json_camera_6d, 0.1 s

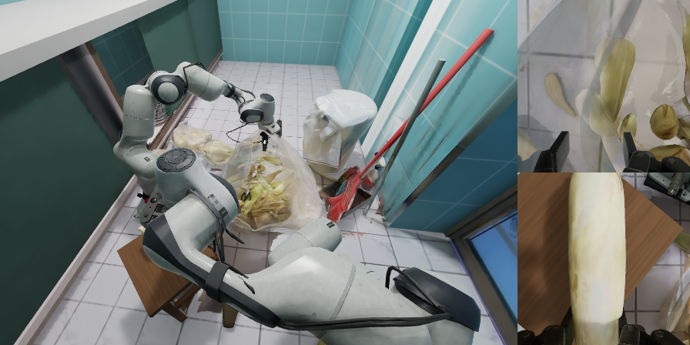R -217 191 642, -19 60 77, 10 -77 63, 40. L 36 -161 1272, -1 57 82, -4 82 -57, 54. Camera 983, 0 -67 -74
{"right": {"position": [-0.217, 0.191, 0.642], "rotation": [-0.976, -0.199, -0.086, 0.102, -0.773, 0.626], "gripper": 0.040}, "left": {"position": [0.036, -0.161, 1.272], "rotation": [0.999, 0.041, -0.017, -0.043, 0.818, -0.574], "gripper": 0.054}}

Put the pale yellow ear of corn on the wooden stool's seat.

{"right": {"position": [-0.264, 0.223, 0.634], "rotation": [-0.963, -0.225, -0.150, 0.069, -0.739, 0.670], "gripper": 0.000}, "left": {"position": [0.058, -0.113, 1.283], "rotation": [0.992, 0.095, -0.086, -0.127, 0.818, -0.562], "gripper": 0.054}}
